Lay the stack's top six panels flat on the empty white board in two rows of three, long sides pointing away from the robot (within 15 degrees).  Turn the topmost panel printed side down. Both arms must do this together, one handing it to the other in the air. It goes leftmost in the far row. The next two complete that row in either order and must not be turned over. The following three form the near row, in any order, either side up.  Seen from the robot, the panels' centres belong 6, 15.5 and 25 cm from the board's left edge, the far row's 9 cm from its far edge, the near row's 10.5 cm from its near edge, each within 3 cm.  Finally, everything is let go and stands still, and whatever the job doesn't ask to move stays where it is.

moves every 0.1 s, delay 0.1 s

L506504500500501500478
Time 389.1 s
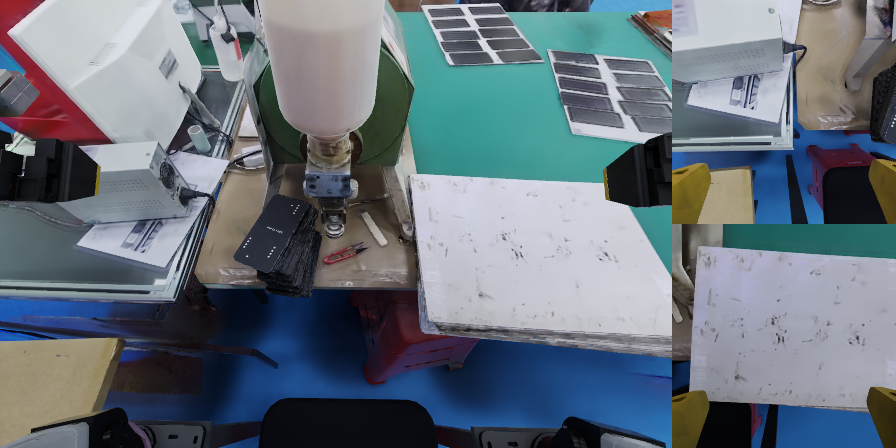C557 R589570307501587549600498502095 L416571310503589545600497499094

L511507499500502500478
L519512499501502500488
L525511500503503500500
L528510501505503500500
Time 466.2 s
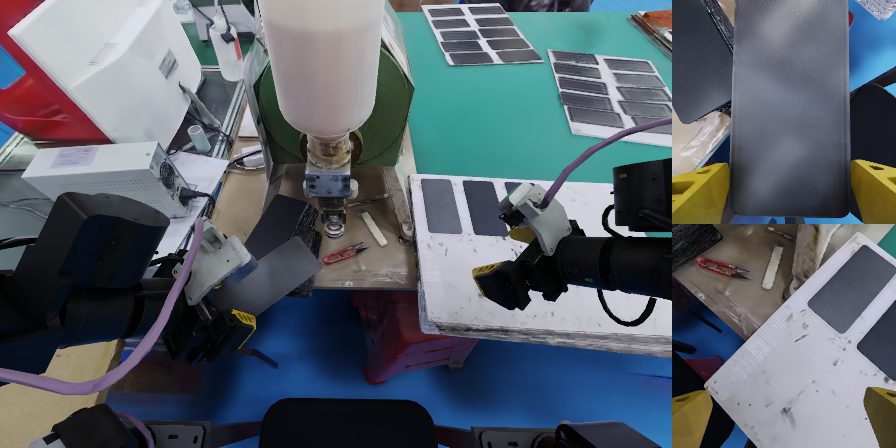C557 R556604302458577548572497569091 L467603284545584531562496422071

R465494484498475499500 L535500498505522496500
R465496484497475499500 L536499500506521495500
R466497483497475499500 L536498501506521495500
R466497483497475500500 L537496501506521494500
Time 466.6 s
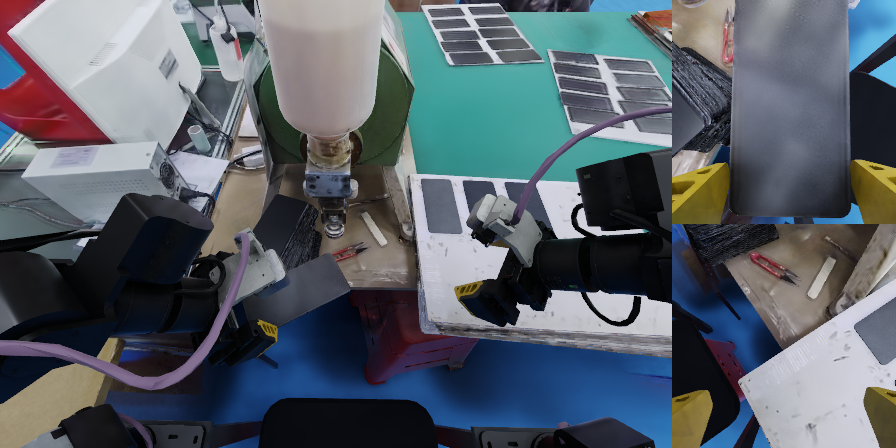C557 R546603296449578535552497585091 L476607283549584522546496411071

R466497482498475500500 L537495501506521494500
R466497483497476500500 L538492502507521493500
R467497483497477499500 L538488503507520493500
R476496488498483500500 L532484504507516492500
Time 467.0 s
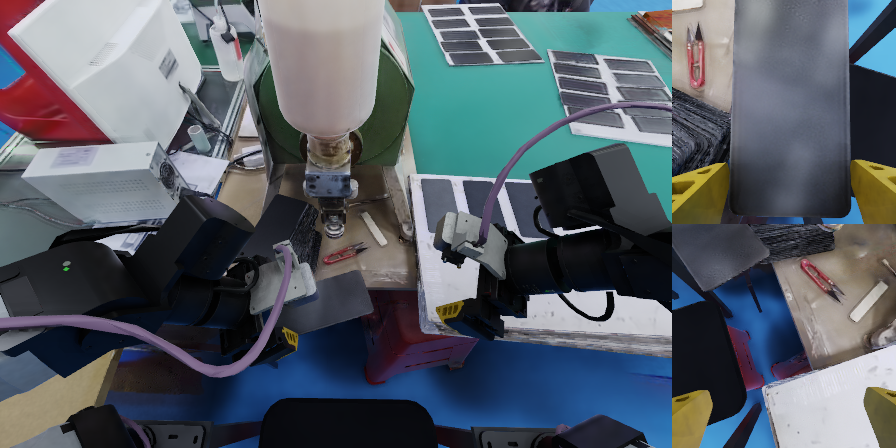C557 R536603291443580519529498596091 L483611282551585513530496405071

R479496490498485500500 L529484503506514492500
R482497490498487500500 L526485502506513493500
R481496490497487500500 L525487501505513493500
R483497491497488500500 L523487501505512494500
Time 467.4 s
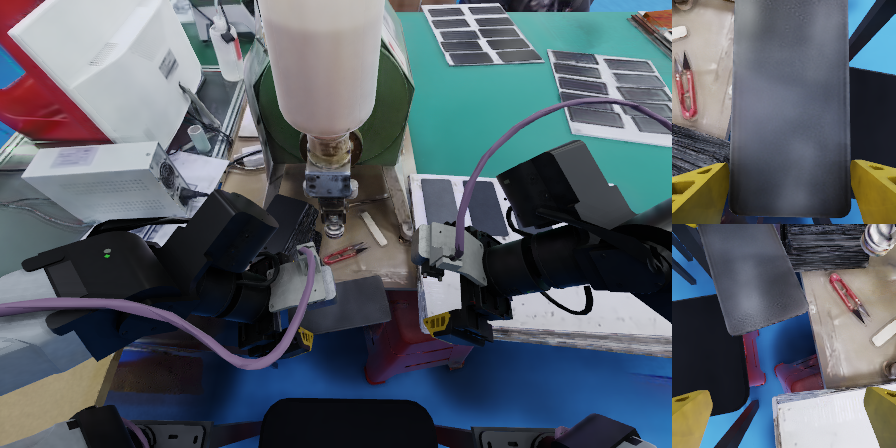C557 R531604288442581510514498599091 L489612283554584509519498402071

R487496494498491501500 L519486501504510494500
R489497494498492501500 L519485501504509494500
R489497494498493501500 L518486501504508494500
R488497494497492500500 L518487500504508494500
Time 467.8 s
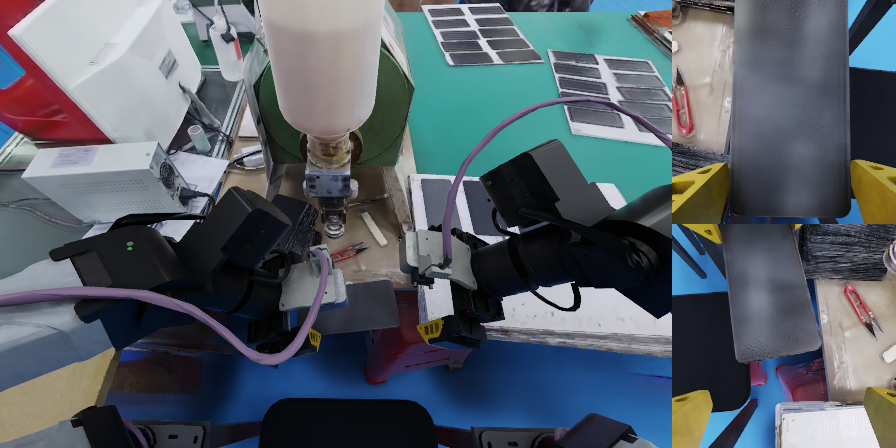C557 R528604286441581505506499600091 L492612283555584506513499401071

R487496494497492500500 L518488500503508494500
R488496495497493500500 L518487501503508494500
R491496495497495500500 L516486501503507494500
R494497496497497500500 L514485500503506494500
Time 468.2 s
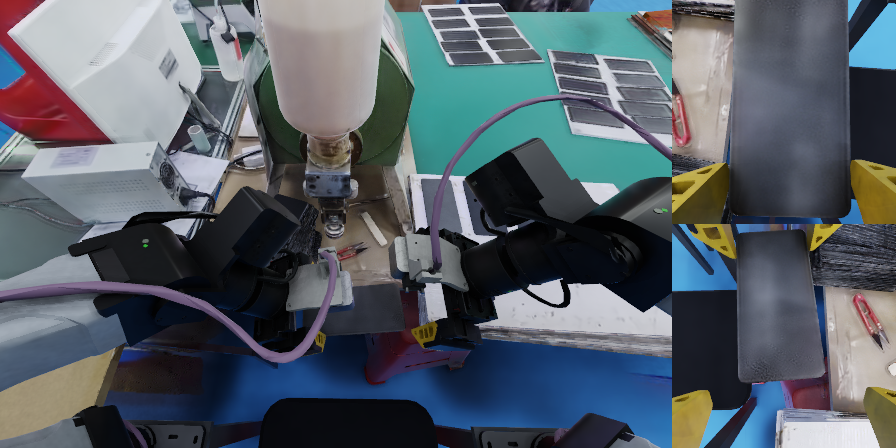C557 R525604285441581501500499600091 L494613283555584504509499400071

R496497497497498501500 L512485500503505494500
R496497497498498501500 L512485500503505494500
R496497498 L511485500503504494500
R496497498 L510487501502503495500
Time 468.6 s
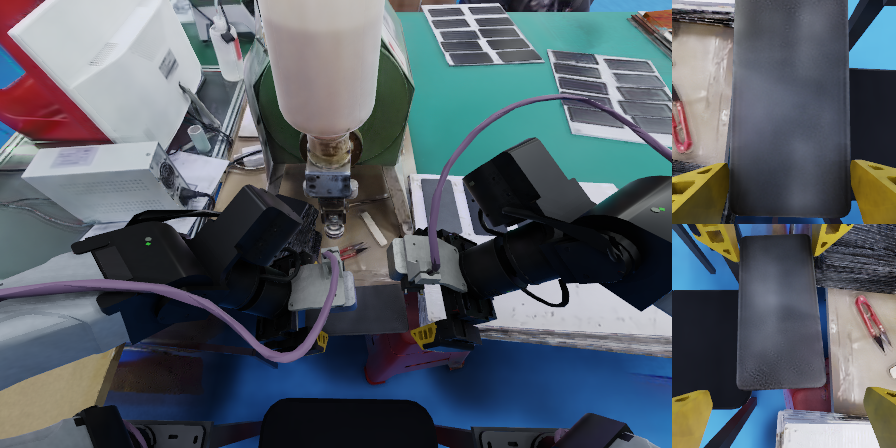C557 R525603285441581500499499600091 L495612283556583504507500400071

R496498498 L506492500501502496500
R497499498 L503496500
hold
hold
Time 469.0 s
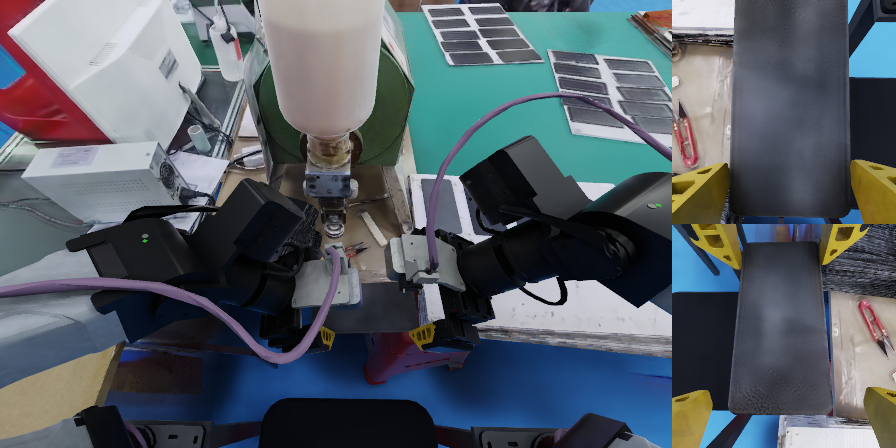C557 R524603284441581498497501600091 L497609283560580503504501400071

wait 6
R498503500
R496506499
R495509499
R495511499
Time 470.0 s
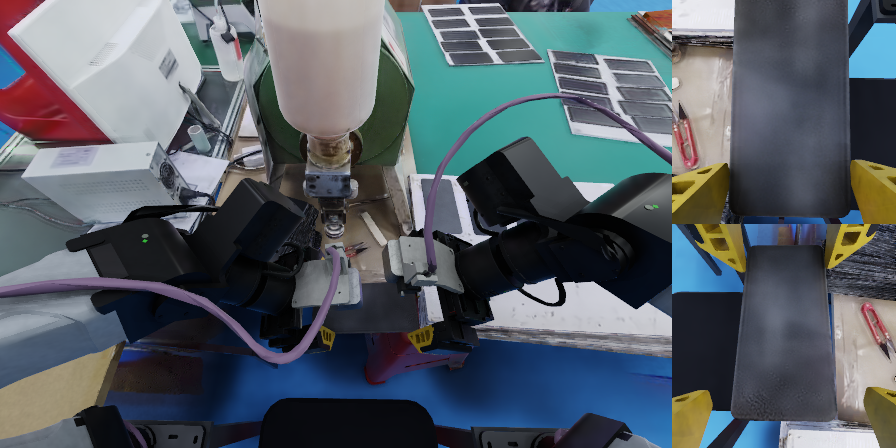C557 R523603284440580497496500600091 L498609283560580503504501400071

R497514499
R498514499499502498500
R498514500499503498500
R500512501499503498500
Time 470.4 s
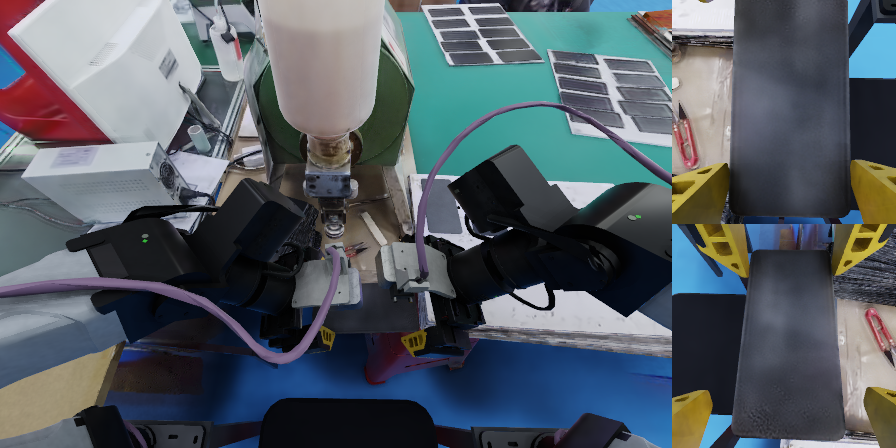C557 R521604283440580497495500600091 L498609283560580503504501400071

R502511501499503498500
R503509502500503498500
R503509502500503498500
R503509501499503498500
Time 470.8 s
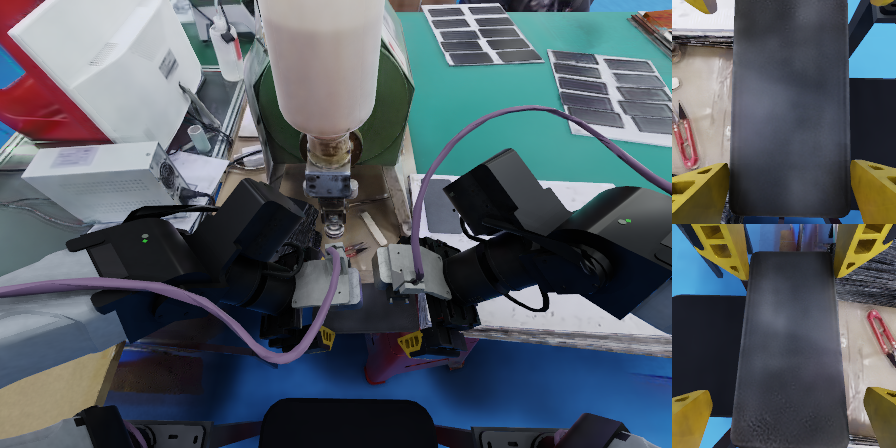C557 R520605283440580497495501600091 L498609283560580503504501400071

R504509501499502498500
R504507501
R503504502
R502502502
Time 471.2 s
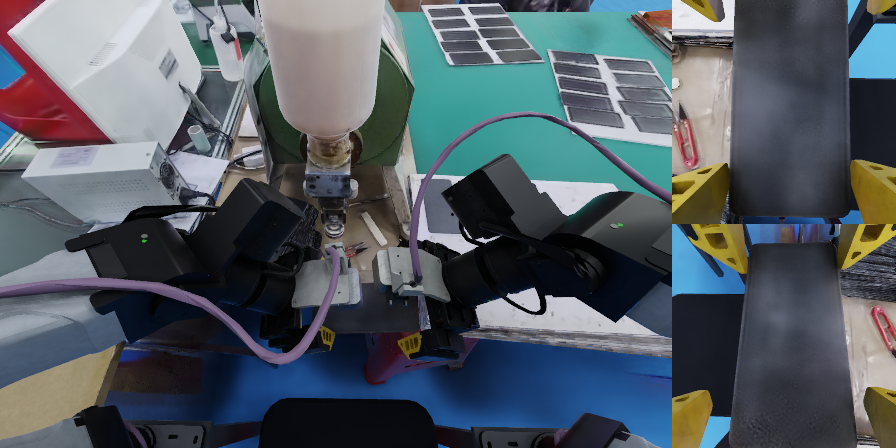C557 R521607282440580496496502600091 L498609283560580503504501400071

R501501502
R501501501
hold
hold
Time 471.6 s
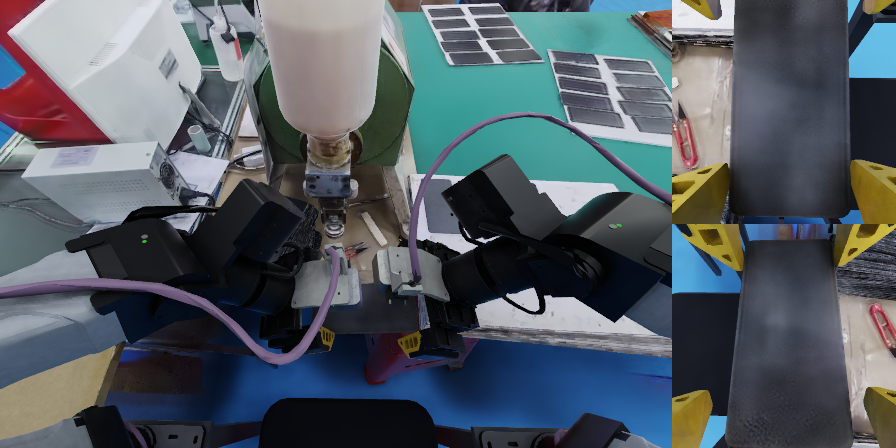C557 R521607283441581497496501600091 L497609283560580503504501400071

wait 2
R500500500500500500473
R500500500500500500473
R500500500500500500485
R500500500500500500494
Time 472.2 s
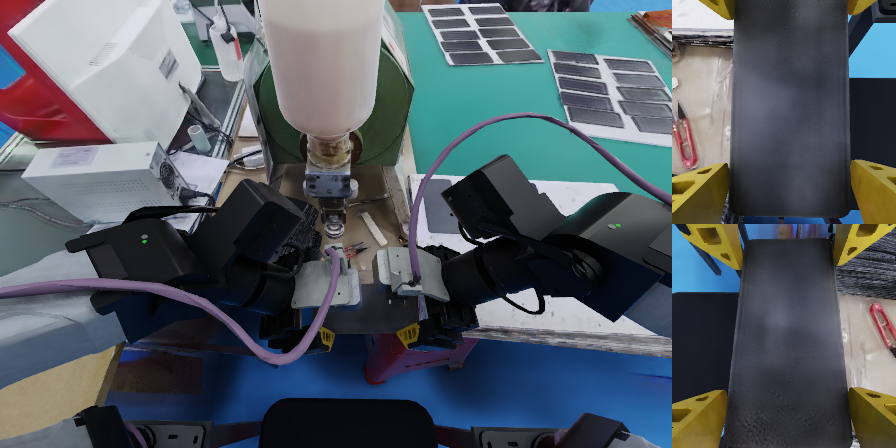C557 R521607283441581497497501600071 L497609283560580503504501400071

R500500500500500500494
R500500500500500500494
R500500500500500500504
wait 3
L499500500500500501521
L499500500500500501521
L499500500501500501513
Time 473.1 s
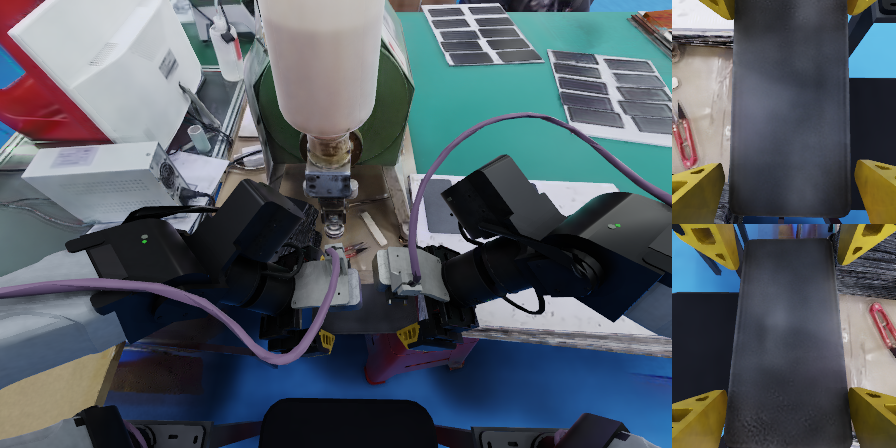C557 R521607283441581497497501600071 L497609283560580503504501400084

hold
hold
hold
R507499500 L495498499
